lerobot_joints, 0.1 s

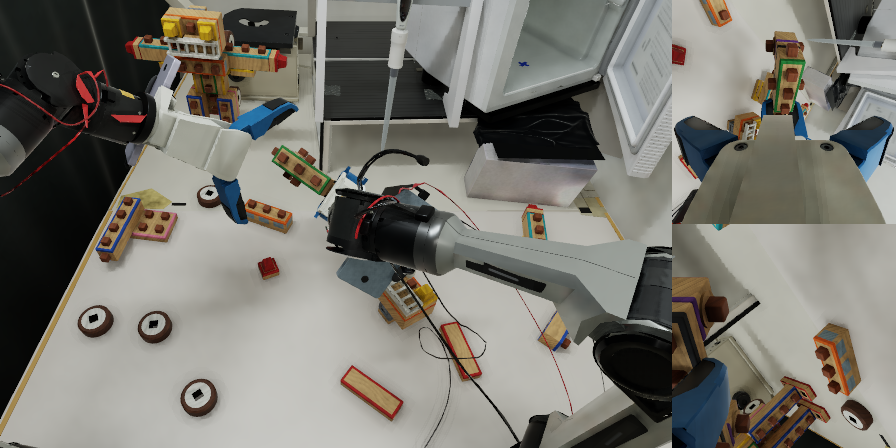R joints 52 88 -64 -50 52 -18, 389 -59 178, 77 -3 -64, -52 55 -65, 29. L joints -12 90 -85 -37 62 91, 368 40 256, 38 -68 -63, 52 -41 75, 47. Camera -136 -16 705, 66 -5 -75, -3 -100 5
{"right_j1.pos": 52.3, "right_j2.pos": 88.2, "right_j3.pos": -64.4, "right_j4.pos": -50.0, "right_j5.pos": 51.6, "right_j6.pos": -18.2, "right_grip.pos": 20, "left_j1.pos": -12.3, "left_j2.pos": 89.6, "left_j3.pos": -84.7, "left_j4.pos": -37.4, "left_j5.pos": 62.2, "left_j6.pos": 91.5, "left_grip.pos": 33}

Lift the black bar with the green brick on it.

{"right_j1.pos": 55.3, "right_j2.pos": 89.4, "right_j3.pos": -64.3, "right_j4.pos": -54.8, "right_j5.pos": 51.5, "right_j6.pos": -15.0, "right_grip.pos": 0, "left_j1.pos": -14.3, "left_j2.pos": 89.5, "left_j3.pos": -86.5, "left_j4.pos": -32.7, "left_j5.pos": 63.6, "left_j6.pos": 87.7, "left_grip.pos": 33}
